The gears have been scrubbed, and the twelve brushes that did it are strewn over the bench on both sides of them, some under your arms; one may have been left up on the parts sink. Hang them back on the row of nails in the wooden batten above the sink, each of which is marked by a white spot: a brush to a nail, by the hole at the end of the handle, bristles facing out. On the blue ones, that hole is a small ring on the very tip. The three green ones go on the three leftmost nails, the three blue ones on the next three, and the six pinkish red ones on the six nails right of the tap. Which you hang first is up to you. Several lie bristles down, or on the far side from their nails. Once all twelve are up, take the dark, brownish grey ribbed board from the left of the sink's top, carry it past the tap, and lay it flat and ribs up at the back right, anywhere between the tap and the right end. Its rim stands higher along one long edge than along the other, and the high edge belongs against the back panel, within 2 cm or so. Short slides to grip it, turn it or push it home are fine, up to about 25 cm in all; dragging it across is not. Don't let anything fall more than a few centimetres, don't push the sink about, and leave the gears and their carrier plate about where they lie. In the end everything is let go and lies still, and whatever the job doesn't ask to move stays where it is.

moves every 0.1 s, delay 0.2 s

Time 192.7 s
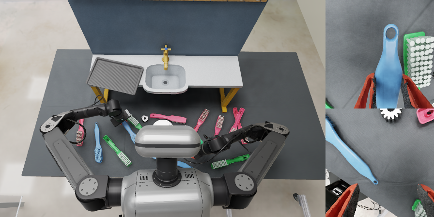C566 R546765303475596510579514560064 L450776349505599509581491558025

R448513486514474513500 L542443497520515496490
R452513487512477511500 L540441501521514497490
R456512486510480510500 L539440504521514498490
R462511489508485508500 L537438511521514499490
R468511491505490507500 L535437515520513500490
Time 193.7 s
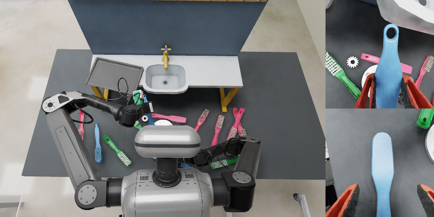C566 R513773299443580518530500596064 L486723354524577559594467505025

L514435535518499507490
L514435535518499507490
L512434535518498507490
L511434535519497507490
L511434535519496507490
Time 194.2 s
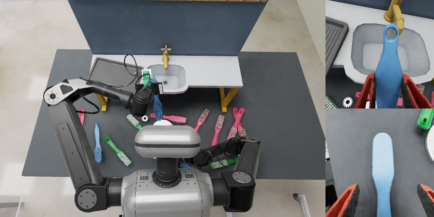C566 R513773299443580518529500596064 L494694371518560578597478495025

L511435534520496507490
L511434534521496507490
L512435534521496507490
L512435533521495507490
L511440528519496506490
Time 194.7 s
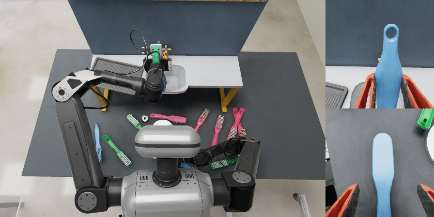C566 R513773299442580518529500596064 L500665389508533594599491495026

L511445523517496505490
L507453517513497503490
L505460512509498502490
L500473505506499501490
L497483500504499501490
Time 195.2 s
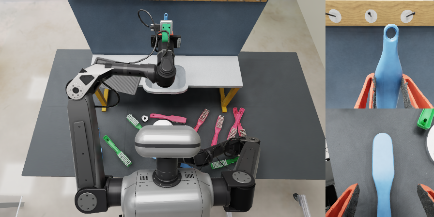C566 R513773299442580518529500596064 L506643402501509600600500499026

L497490498
L497491498
L497491498
L497491498
L497492498
L498495499
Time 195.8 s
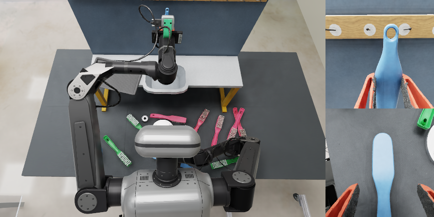C566 R513773299442580518529500596064 L506639403501505600600501499026

L499497500
hold
hold
hold
hold
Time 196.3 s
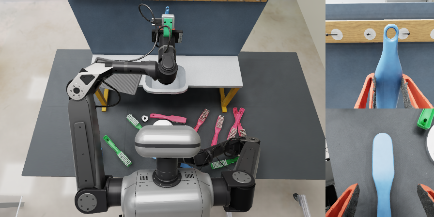C566 R513773299442580518529500596064 L506637402501504600600501499026

hold
L492502507500499499490
L485504515501498499490
L478507521501498498490
L477512522500498498490
L485510519
L493508517
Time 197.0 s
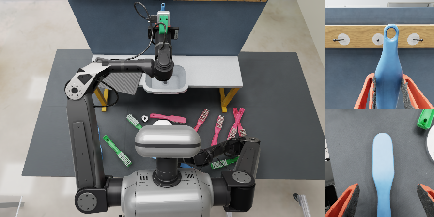C566 R513773299442580518529500596064 L501637407499501600600501501026

L499507513
L500507510
L502506508
L503506506
L503506505
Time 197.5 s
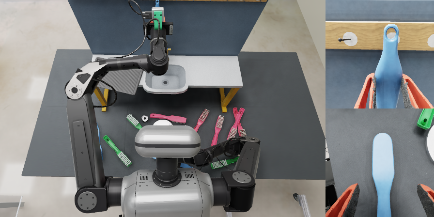C566 R513773299442580518529500596064 L497638413497501600600500503026

L502506505
L502505504
L502504502
L503504501
L503504501
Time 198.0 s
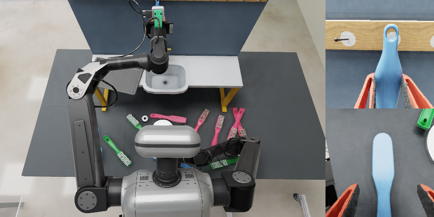C566 R513773299442580518529500596064 L497639415497501600600500503026

L502504501
L501504501
L501502501
hold
hold
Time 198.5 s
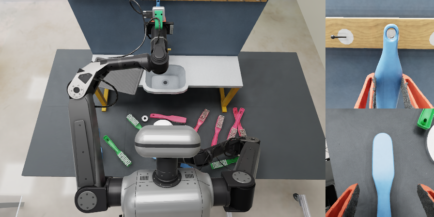C566 R513773299442580518529500596064 L498640415498502600600500502026

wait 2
R494508500 L502503501
R488516500500499500500 L505505501
R482523500 L504506502
R480525500 L503504502
R481524500 L500502502
R482522500 L499501503
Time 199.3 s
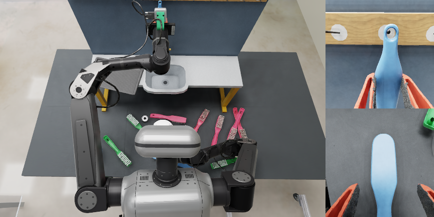C566 R509779300443580518529499596064 L499641416498502600600500502026

R486517500 L499501503
R489513501 L500501504
R492508500 L500501504
R495505500 L500501504
R497502500500499500460 L500500503
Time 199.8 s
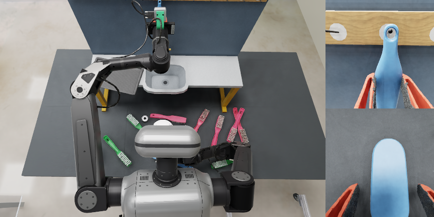C566 R502788301443580517529500596064 L499642417498502600600500502026

R498501500501499500460 L500500503
R499500501501500500460 L500500503
R500500500500500500464 L500500504
R500500500500500500464 L500500503
R500500500500500500464
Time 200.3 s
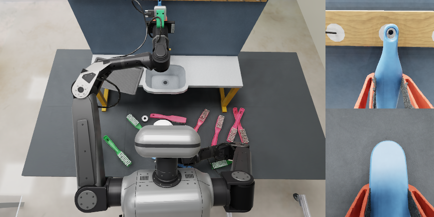C566 R501789301442580517528500596036 L499642419498502600600500502026

hold
hold
R500492500 L500501502
R500484500 L500502505
R502473506498502500490 L500503508
R503465514497504501490 L500504509
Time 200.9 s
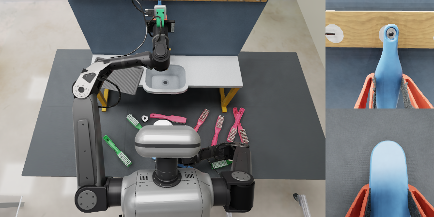C566 R502788300443580517528500596036 L499642420498502600600500502026

R506461525494506501490 L500504508
R509461530490507500490 L500503506
R514458537488509498490 L500501503500500500521
R518455541486511497490 L500500501500500500521
R519452544485513496490 L500500495500500500518
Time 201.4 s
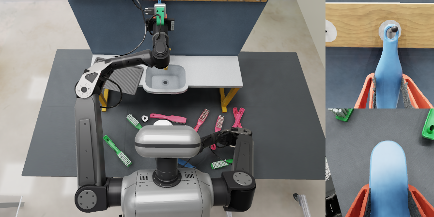C566 R504773304444583506538519591036 L499643423498502600600500502027

R520450546484514495490 L501501490
R518448546484515495490 L501500479
R516448546484517495490 L498500471
R514448544483518496490 L494502465501501500511
R513448543482518497490 L491506463503503501511
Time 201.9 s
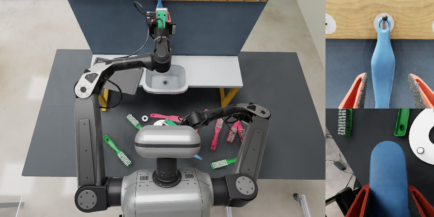C566 R511752318450586487557544569036 L501645418498502600600500502045

R513448542480519498490 L487512460506507502507
R513448541479519499490 L484515458508510503500
R513448539478519499490 L480522454510513503500
R512449538477519498490 L479525451511514503500
R507450538478519497490 L477528447512515503500
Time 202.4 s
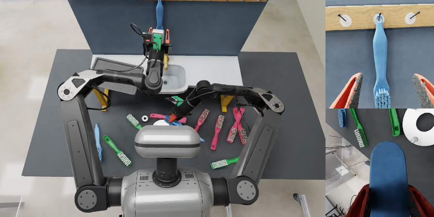C566 R517729335448579469575560528036 L499647397511490599599505489056

R501452538478519497490 L476528445512515503500
R489456537479519494490 L477529444511515503500
R481460538480519491490 L479529443512514503500
R472467532485516489490 L490528442512513503500
R466472525488514488490 L499529442512513502500
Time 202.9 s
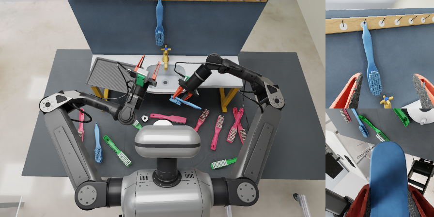C566 R519707354440569459580554475036 L492658369540469586592517464056

R467478515492510490490 L513523448511513501500
R471483510494508492490 L521522457509512501500
R483490504497504495490 L522515468507509501500
R492494500 L522513474505508500500
R498497499 L513506485502505500500
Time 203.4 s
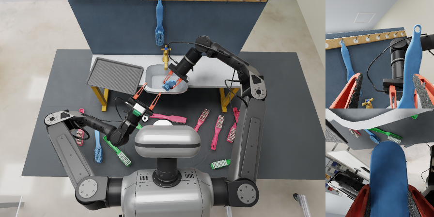C566 R508698365443571459579534448036 L495669345557453567582531452056

R501497500 L505504495
R501498500
R501498500
hold
hold
hold
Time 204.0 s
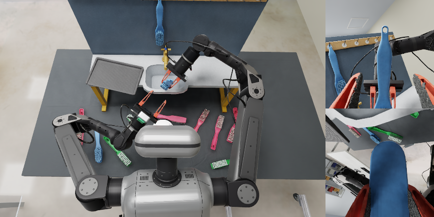C566 R506697365443572459579533448036 L500671339561451562579533448056

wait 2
L505496507
L510492514
L516488520
L519486521501500499500
L519486519
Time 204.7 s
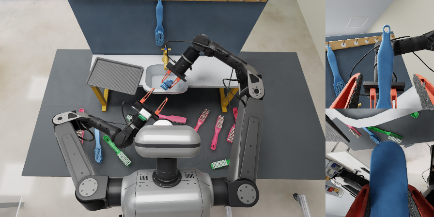C566 R506697365443572459579533448036 L502669343561452563579532448056

L518487517
L514489512
L511491509
L507495506
L505497505
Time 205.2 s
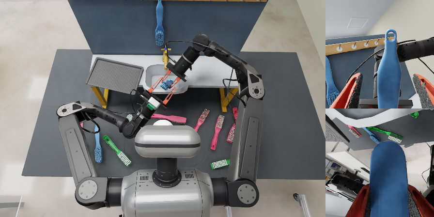C566 R506697365443572459579533448036 L510664350561451562579532448056

L503499503499500500460
L502499502499500500460
L501499501500500500460
L500500501500500499476
L500500501500500499477
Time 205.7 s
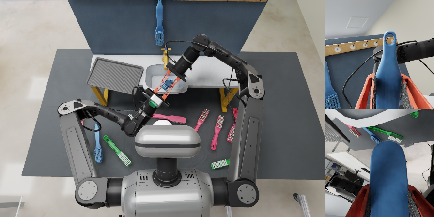C566 R506696365443572459579532447036 L511663352561452563579532448024

L500500501500500500477
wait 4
R499500500500500500526
R500500500500500500526
R500500500500500500522
R500500500500500500505
hold
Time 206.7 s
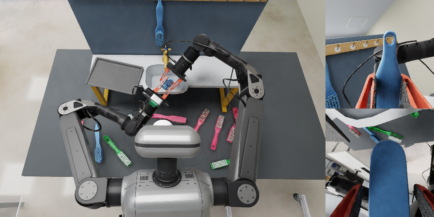C566 R506696365443572459579533448059 L511662352561451563579532448024

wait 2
R504495503
R508490506
R514481511
R518475514
R526491505504493499500 L492498504496496501490
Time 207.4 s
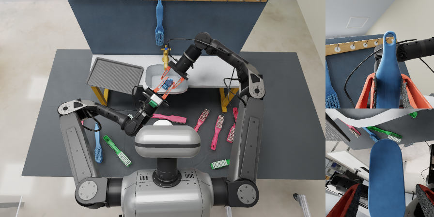C566 R509694367443571459579532448061 L511663352561452563579532448024

R533510493507486497500 L483495507492493502490
R538526481509481497500 L476485514491489501490
R542535477511479498500 L470480523489486501490
R542539473512477499500 L473477531491485499490
R541540471512476499500 L476473535494485497490
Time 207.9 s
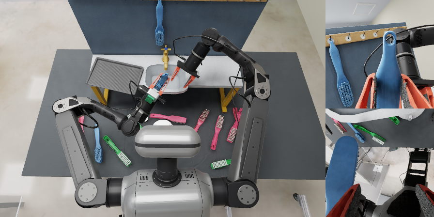C566 R522695363455578456589536471061 L505661358554462576584527453024

R539539469511476499500 L480476542494485495490
R537539467510475500500 L484475542495486494490
R535539466510474500500 L487476541495487494490
R535539465509474499500 L487476541495487495490
R534538465509474499500 L486476541495487494490
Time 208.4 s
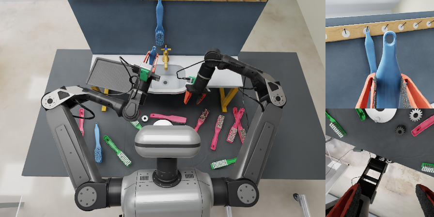C566 R539713348477588458591535523061 L493651377530471591595515473024

R535538465509474499500 L485476540495487494490
R536538465509474499500 L487478538496487495490
R536538465509475499500 L489479535497488495490
R536539465510475500500 L492484530498491495490
R536539465510474501500 L493487527499494496490
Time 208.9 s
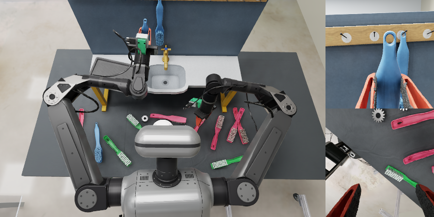C566 R554731331497595468568525568061 L485641398506479598600504495024

R535540464509475503500 L497495525500497498490
R533541463509475504500 L500501523
R531541460508476505500 L502505519
R530541456507476506500 L502508516
R529539454506476505500 L501505511
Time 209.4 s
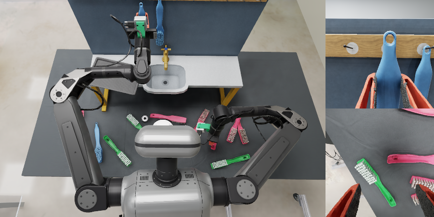C566 R569749316504599490526509596061 L483637410497480598600500503024

R529538452504478504500 L501502509
R527535456501482502500 L502501506
R527532460499487499500 L501502505
R520527467497492498500 L502502504
R514523472496495498500 L501502505
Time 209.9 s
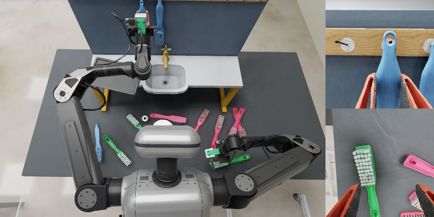C566 R580766300498600504482496598061 L483639415497480598600500503024

R507514483497498499500 L501502503
R504506490 L501501501
R501502497
hold
hold
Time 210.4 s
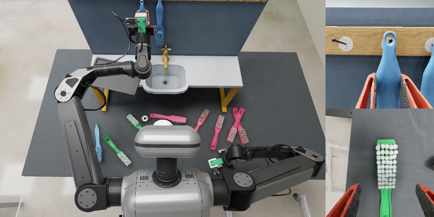C566 R585772292500600500475500597061 L483639416497480598600500503024

hold
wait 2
R501510501 L502502501
R502521501500499500500 L502503502
R502530499 L501503503
R501534496 L500502503
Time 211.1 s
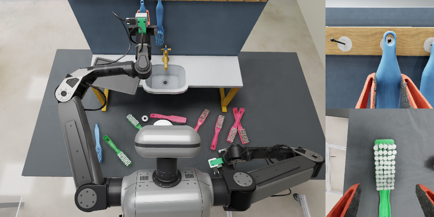C566 R585775293500600502476498597061 L483639416497480598600500503024

R498534495 L499500503
R497532494 L500500503
R496525495 L500500504
R496519495 L500500504
R496512497 L500500504
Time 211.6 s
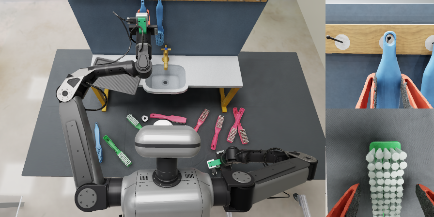C566 R587789293501600502476499597061 L483640417497480598600500503024

R496508498 L499500503
R496504499 L500501503
R497504499 L500500504
R497504499 L500500503
R497504499
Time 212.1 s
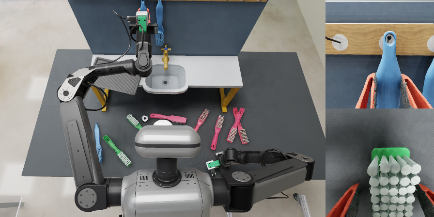C566 R587793293501600501475499597061 L483640419497480598600500503024

R497504499
R497504499
R497504499
R497504499
R497504499
R497504499
R497502499
R497500499
R497500499500499501460
R497500499500499501460
R497500500500499501460
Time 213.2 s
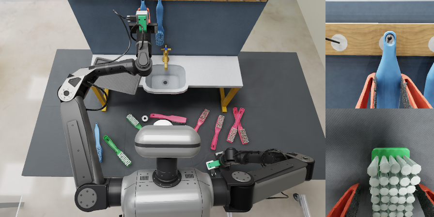C566 R586793292500600501475500597055 L483640420497480598600500503024

R498500501500499501466
R498500501500499500466
R498500500500500500466
hold
hold
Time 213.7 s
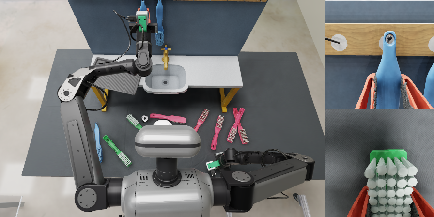C566 R586793292500600500474500597034 L483640420497480598600500503024

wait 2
R499492500 L500501503
R499484500 L500501506
R495472505501497502490 L499503508
R492465511503494502490 L499503509
R485459520505488502490 L500503508
R479456525506483502490 L500503506
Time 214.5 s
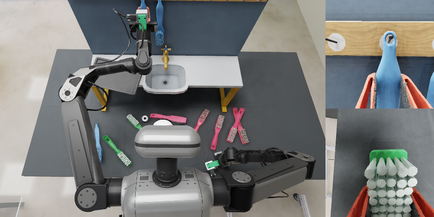C566 R583787292497600500471499596034 L483641422497480598600500503024

R471453531507478503490 L501501502500500500521
R467451533508475503490 L501501501500500500521
R465450535509473501490 L500500495500500500517
R465449535510472500490 L500501491
R464448534511471499490 L500503479
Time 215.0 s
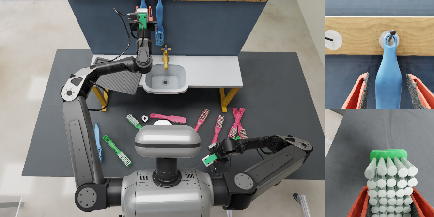C566 R572767301493600503442493581034 L483641424497480598600500503042

R464447533512472498490 L498504471
R463447532512472497490 L498512469493500498512
R462447532511473496490 L500518470486500495512
R459448531510473496490 L501518472482499494507
R457448530510472496490 L502517473479499494500
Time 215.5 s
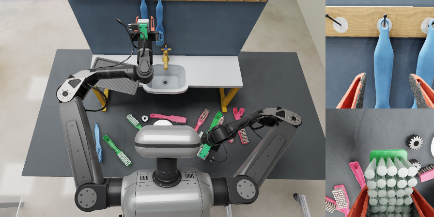C566 R556744313492599512412488545034 L484647413497487599600498502051

R454452528509472495490 L503518471476498493500
R452455526507472493490 L503518469475498493500
R449464523505471491490 L505519466474497492500
R447470522504471490490 L507522464473497491500
R449480516503474489490 L510524463473497491500
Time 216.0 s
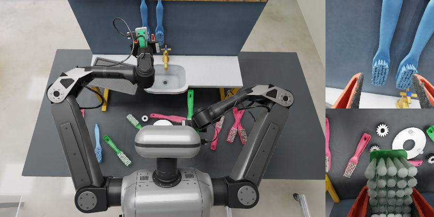C566 R535723326493598518400494496034 L485659399495529595599487509054

R453487513503477489490 L508525463473496491500
R463493507503481490490 L510527461473495491500
R470495505503485492490 L510529459473494491500
R484497502502492495490 L511530458473493492500
R495498500501498498490 L511531457472493493500
